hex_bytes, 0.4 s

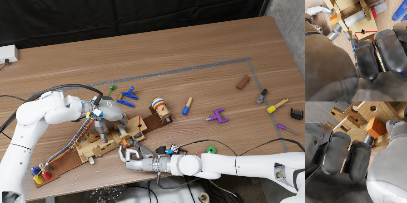R -107 1086 382, -53 2 85, 85 -2 53, 27, tips -62 -145 232, -58 -179 232, -30 -145 134, -9 -147 131, 10 -154 122. L -148 980 391, -16 98 -14, 64 21 74, 77, tips -72 124 225, -72 217 225, -30 153 127, -9 155 123, 10 161 115. Camera 1131, 0 88 47, 100 0 0

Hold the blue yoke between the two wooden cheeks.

8137FD7DE8027F37FEAF6800800800800800800800800800800800800800800800800800800800800800293800800800800800800800800800800800800800800800
